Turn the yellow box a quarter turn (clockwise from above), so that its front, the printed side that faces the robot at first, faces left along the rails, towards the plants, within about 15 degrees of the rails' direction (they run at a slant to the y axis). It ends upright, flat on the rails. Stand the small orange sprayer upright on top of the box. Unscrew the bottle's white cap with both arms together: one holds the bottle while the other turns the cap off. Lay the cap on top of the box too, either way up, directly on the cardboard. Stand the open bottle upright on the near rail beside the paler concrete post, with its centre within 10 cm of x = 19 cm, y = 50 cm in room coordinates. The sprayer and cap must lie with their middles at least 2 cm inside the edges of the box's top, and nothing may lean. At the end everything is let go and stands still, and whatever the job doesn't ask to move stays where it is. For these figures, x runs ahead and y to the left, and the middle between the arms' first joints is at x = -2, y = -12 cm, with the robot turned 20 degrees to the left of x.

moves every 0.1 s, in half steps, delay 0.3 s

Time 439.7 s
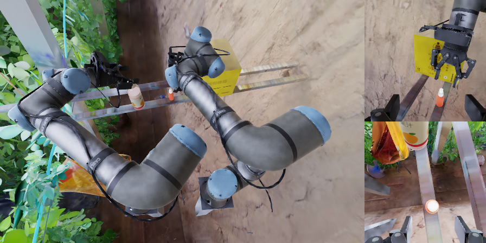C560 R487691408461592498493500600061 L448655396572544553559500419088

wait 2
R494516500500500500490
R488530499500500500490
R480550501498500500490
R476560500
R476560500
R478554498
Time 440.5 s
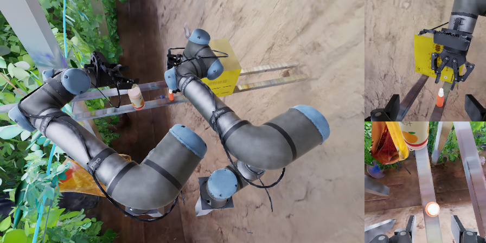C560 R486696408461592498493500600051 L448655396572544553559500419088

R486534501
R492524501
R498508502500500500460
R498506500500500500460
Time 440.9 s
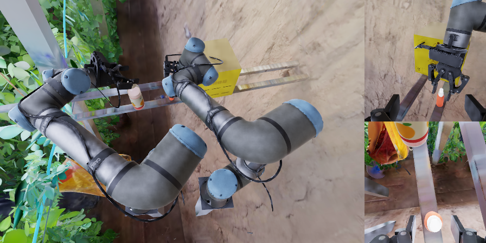C560 R481705408461592497493500600051 L448655396572544553559500419088

R500500500500500500460
R500500500500500500466
R500500500500500500474
R500500500500500500475
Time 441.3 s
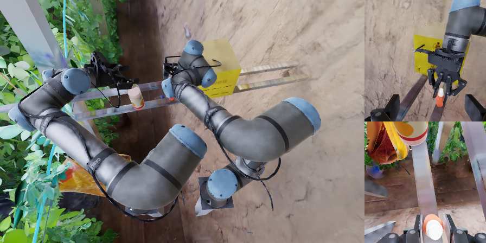C560 R481706408461592497493500600026 L448655396572544553559500419088

R500500500500500500475
hold
R502488500
R504474500
R511436509502506500490
R517408517502514500490
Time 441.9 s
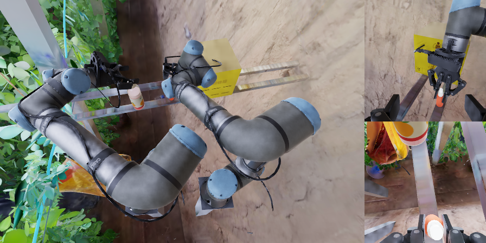C560 R481706408461592497493500600026 L448655396572544553559500419088

R524380530502524502490 L488500493500498498500
R528372534500528502490 L477500488
R530366536502530502490 L446500472502496496500
R530366536502530500490 L422500462504496496500
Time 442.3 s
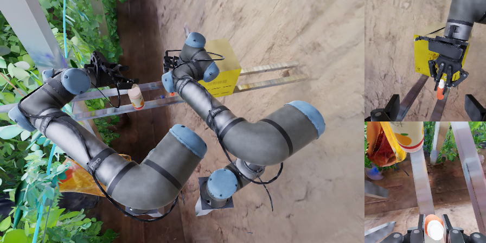C560 R483693410461592500500500600026 L448655396573544553559500419088

R530368536502532500490 L405526455506494494500
R533368538502532500490 L405552455507494492500
R547378541502534500490 L438594472504496494500
R563386545502536502490 L469616490
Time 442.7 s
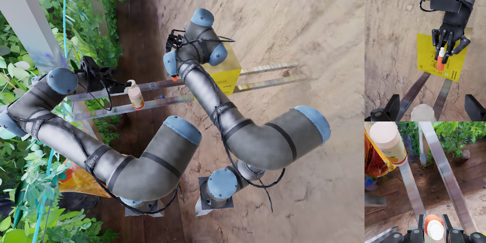C560 R489669417461592508518499598026 L436656390572541556561500421088

R589412550500538502490 L502620506
R605434552500538502490 L507608509
R623466553500536500490 L509576509
R627484551502534500490 L508554507
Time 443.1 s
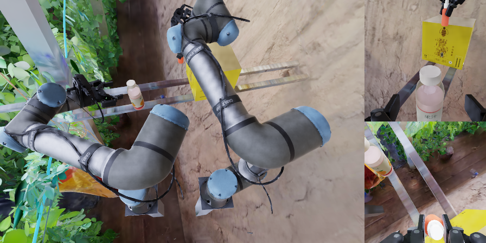C560 R499648424463591517540499592026 L428675387572538558563500422088

R631500551502532500490 L502522504
R631504551502532500490 L502510500
R617516542502526500490
R600526535500520500490
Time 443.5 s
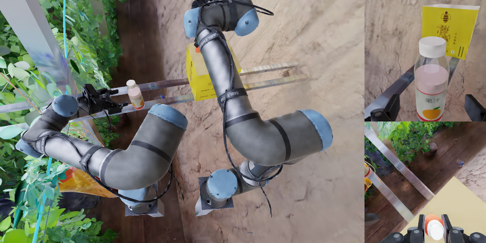C560 R521644434467591525558499581026 L430686388572538558563500422088

R565532521500510500490
R539532513
R514518503
R506506500
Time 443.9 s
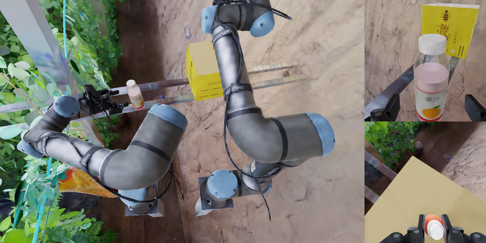C560 R539648440471591529569499573026 L430686388572538558563500422088

R502498500
hold
R502506500 L508510507
R500512498502502502490 L515518513
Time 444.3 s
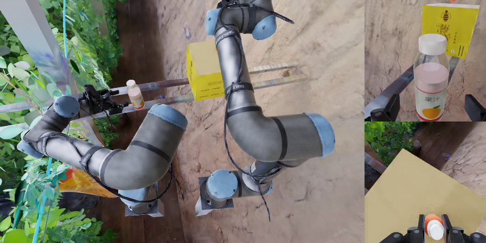C560 R541651441471591529569499573026 L430686388572538558563500422088

R500516498 L529532522
R500512498 L536538527
R502508500 L542546531
R502506500 L540544531
L534538526
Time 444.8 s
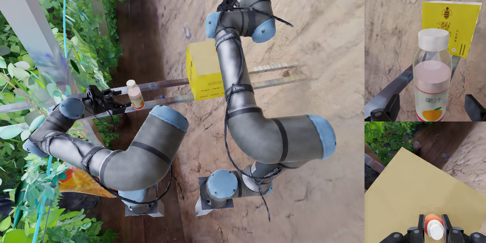C560 R541653440471591530569499572026 L434690391572538558563500422088

L529532522
R500498498500500500531 L519522515
R500498498500500500531 L513514509
R500500498500500500531 L506506504500500498460
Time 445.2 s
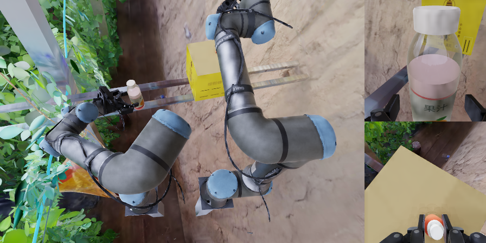C560 R541654441471591530569499572026 L440697396572538558563500422088

R500500500500500500523 L504502502500500498460
R500500500500500500509 L502500502500500500460
L502500500500500500460
L500500500500500500460
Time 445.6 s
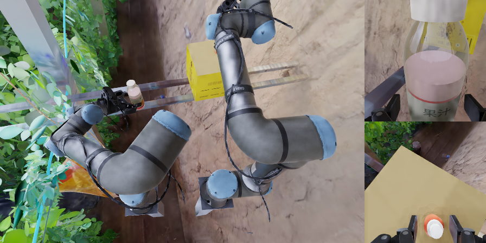C560 R541654440471591530569499572057 L442699397572537558563500422069

L500500500500500500460
L500500500500500500460
hold
hold
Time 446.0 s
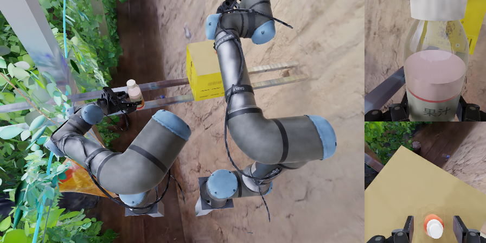C560 R541654440471591530569499572057 L442699397572537558563500422060

hold
R502486498 L506486502
R506472494 L512474505
R509444489 L553472518
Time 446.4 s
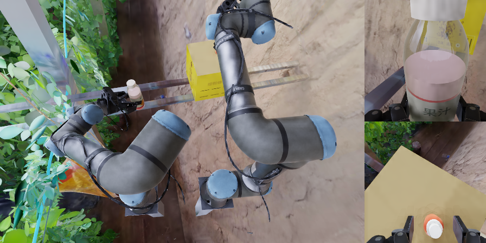C560 R541654440471591530569499572057 L442699397572537558563500422060

R511428483 L590484530
R472420476494510498513 L622492539500502502490
R436430471488520495513 L620494539
R388454468484530493513 L592496529
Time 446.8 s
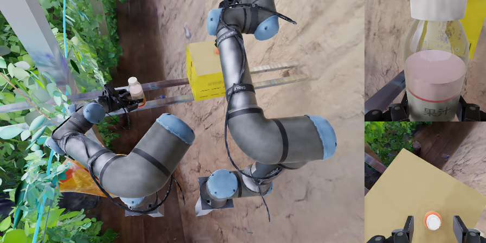C560 R543645439471591530569499572057 L450696400572538558563500422060

R376468465482532493500 L563498519
R365494458482534493500 L525498510
R367506452480536493500 L512498505
R372532445481536491500
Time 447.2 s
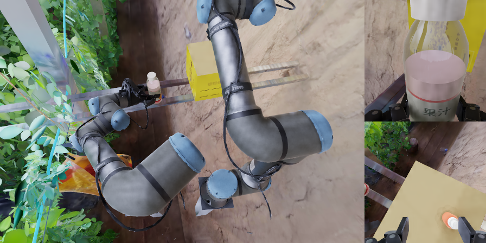C560 R527636433478594526580502560070 L467695405572538557562500422060

R376540441481534491500
R380550439483534491500
R382550437482534493500
R382552435482534493500
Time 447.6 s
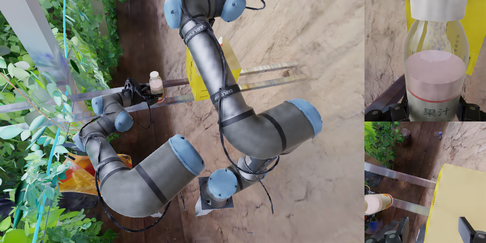C560 R504639424488598518591504541070 L468695406572538557562500422060

R382552437480534493500
R390552442482532493500
R396548444482530493500
R425534459488522495500
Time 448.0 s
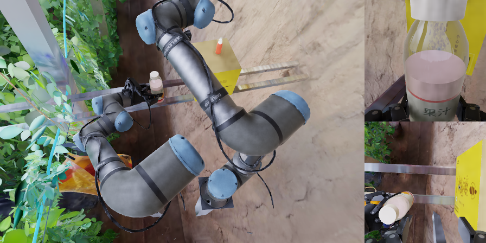C560 R483648413495600509598503520070 L468695406572538557562500422060

R446524472490514495500
R477508488496506498500
R488504495
hold
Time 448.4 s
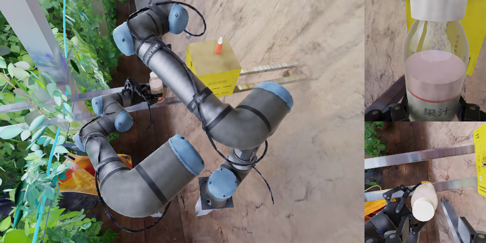C560 R468655405500600500600500505070 L468695406572538557562500422060

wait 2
R498512500502500500492
R498524502502500500492
R496546502500500500492
R496554504
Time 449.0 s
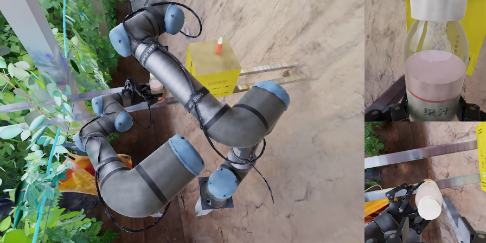C560 R467656404500600500600500504070 L468695406572538557562500422060

R496554502
R498542502
R500526500
R500516500
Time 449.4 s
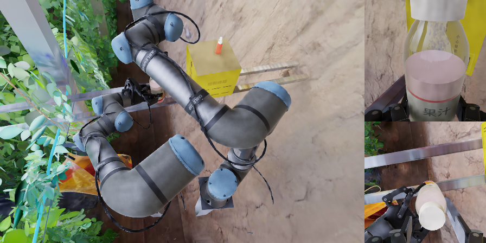C560 R466665405500600499600500504062 L468695406572538557562500422060

R500506498500500500460
R500502500500500500460
R500500498500500500460
R502500498500500500460
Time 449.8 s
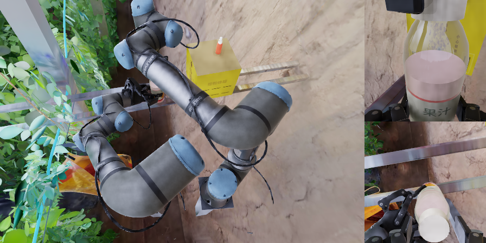C560 R466668405500600499600500504061 L468695406572538557562500422060

R500500500502500500460
R500500500500500500460
R500500500500500500460
hold
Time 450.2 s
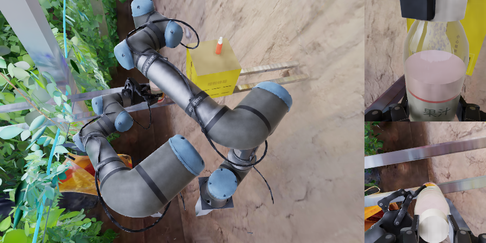C560 R466668405500600500600500504040 L468695406572538557562500422060

hold
hold
R500500500500492500490
R500500500500482500490
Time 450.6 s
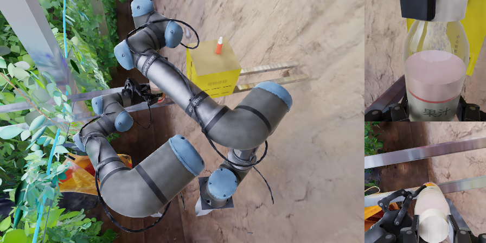C560 R466668405500600500600500504040 L468695406572538557562500422060

R500500500500458500490
R500500500500440500490
R500500500500418500490
R500500500500410500490
R500500500500404500490
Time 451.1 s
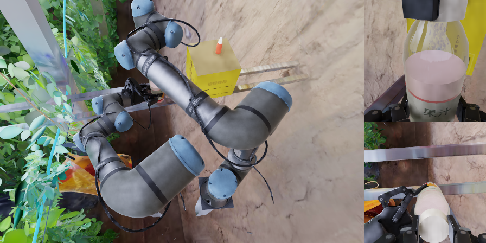C560 R466668405500600500597500525040 L468695406572538557562500421060

R500500500500404500490
R500498500500404500490
R500496500500404498490
R500494500500404498490
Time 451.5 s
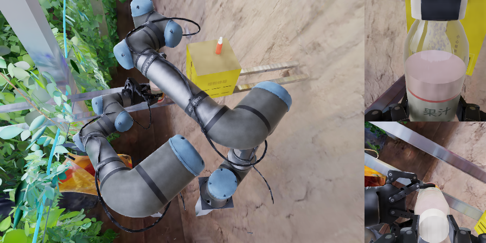C560 R466668405500600500567500574040 L468695406572538557562500421060

R500494500502404500490
R500494500500412500490
R500494500500422500490
R500494500500446498490
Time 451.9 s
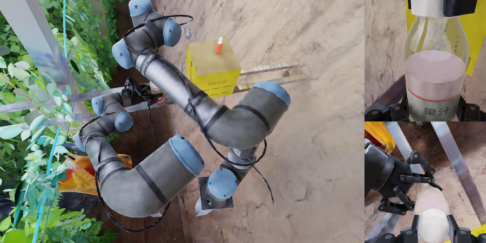C560 R466667405500600500513500599040 L468695406572538557562500421060

R498498500500462500490
R498486500500484500490
R498474500500492500490
R500468500
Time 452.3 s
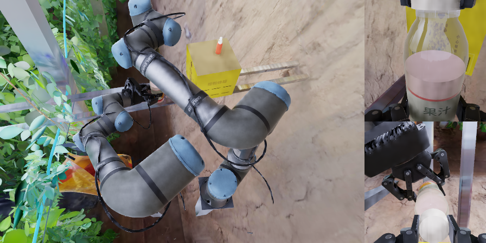C560 R466667405500600500475500597040 L468695406572538557562500422060

R500472500
R498484500
R498492502
hold
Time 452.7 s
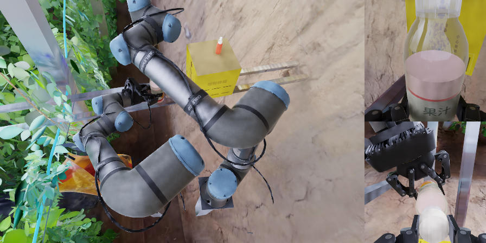C560 R466662405500600500472500596040 L468695406572538557562500422060

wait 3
R510492503
R520482505
R551464514 L486500497500498500490
R577450521 L472500494
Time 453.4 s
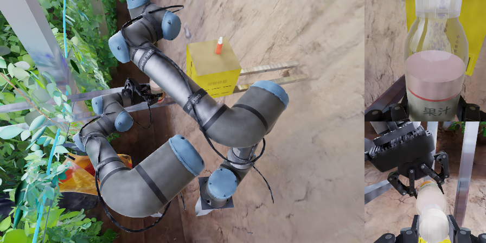C560 R466661405500600500472500596040 L468695406572538557562500422060

R608458538502502502490 L431500485500492500490
R619474551 L403498479500488500490
R626490559504502500490 L373498475500484500490
R624496561 L368498473500484500490
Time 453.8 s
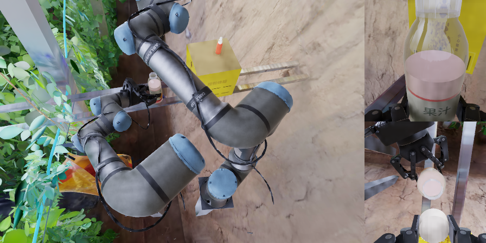C560 R477654409500600500472500596040 L464695405572538558563500422060

R624500561 L360500472502484500490
R626500561502500502490 L360500470502482500490
R612510554 L358500472502482500490
R601520549 L358498470500482500490
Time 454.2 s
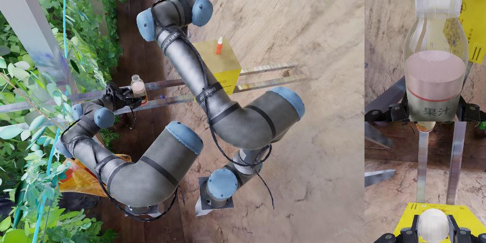C560 R500653420500600501472499596040 L440695400566538565571499429060

R564538529 L358498470500484500490
R541548517 L360500470500484500490
R516544503 L360500470500484500490
R512530503 L360500470500482500490
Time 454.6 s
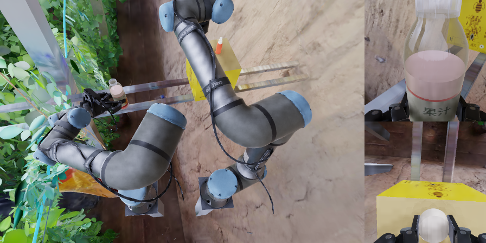C560 R518656429499600502472498596040 L415695395558537572578500437060

R504516498 L366500472500484500490
R502510498 L372500473500484498490
L405512479500490498490
L435522485500492500490
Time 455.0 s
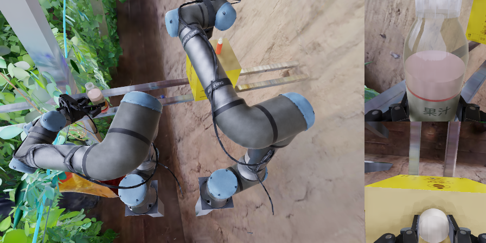C560 R520663429499600502472498596040 L390695390550537578584500446059

L472528494
L484522497
L498516500
L500510500
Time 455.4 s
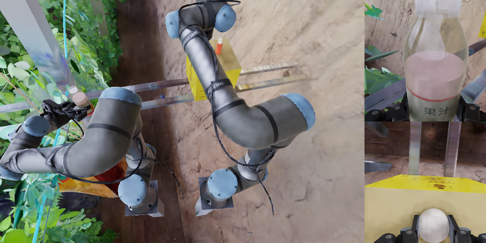C560 R520663429499600502472498596040 L376698387546537581587500451059

L502506500
hold
hold
hold
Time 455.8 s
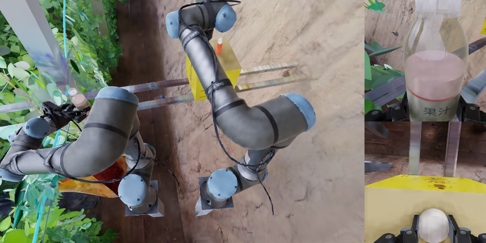C560 R520663429499600502472498596040 L376699387546537581587500451059

R500500500502500500526 L502502500500500498529
R500500500502500500526 L500502500500500498529
R500500500502500500526 L502502500500500500529
R498500500500500500520 L500500500500502500521
R498500500500500500507 L500500500500502500507
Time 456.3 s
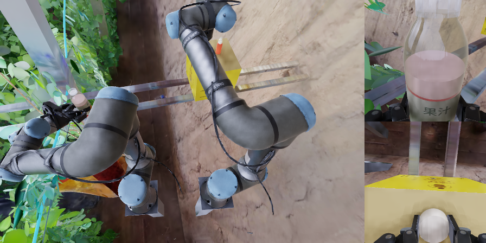C560 R521663429499600503472497596046 L376700387546537581587499451067

hold
hold
hold
hold
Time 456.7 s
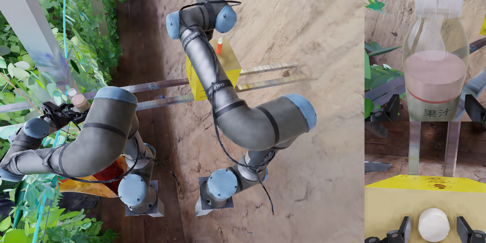C560 R520663429499600503472497596066 L375700387546537581587499450088

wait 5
R500488500 L493494487
R500474500 L486488475
R494436500 L471468452
R486410497 L464454439
R478390496 L464424439
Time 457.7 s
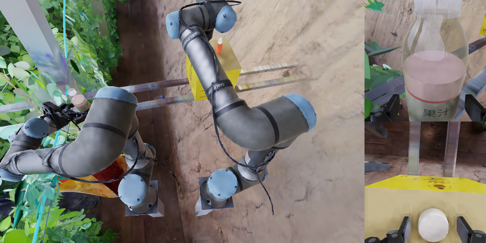C560 R520661429499600503472497596066 L375699385547537580587499450088

R476392494 L471404450
R480418497 L482412469
R486446497 L487438479
R494478498 L495474490
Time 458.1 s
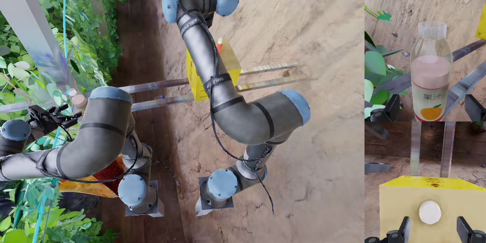C560 R517644428499600503472497596066 L369687375547537580587499450088

R498490498 L496488494
hold
hold
hold
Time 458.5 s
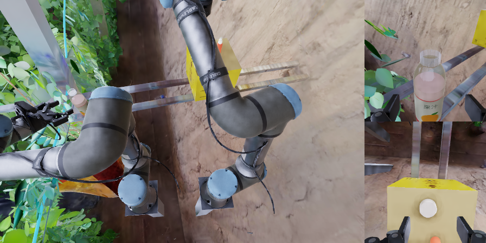C560 R515637428499600503472497596066 L368680373547537580587499450088

hold
hold
hold
hold
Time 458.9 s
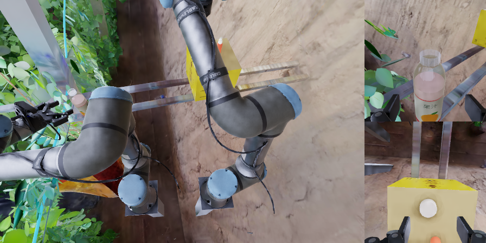C560 R515637428499600503472497596066 L368679372547537580587499450088

hold
hold
hold
hold
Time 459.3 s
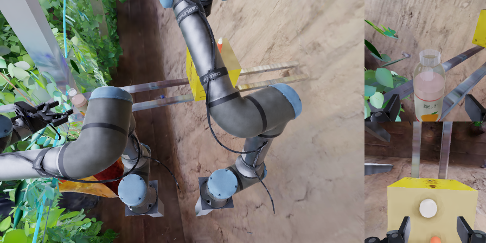C560 R515637428499600503472497596066 L368679372547537580587499450088

hold
hold
hold
hold
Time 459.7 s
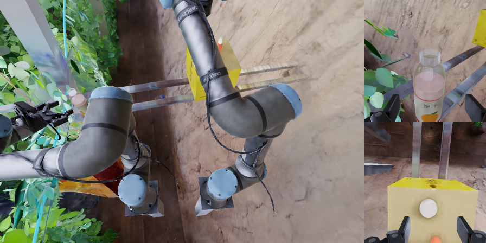C560 R515637428499600503472497596066 L368679372547537580587499450088

done
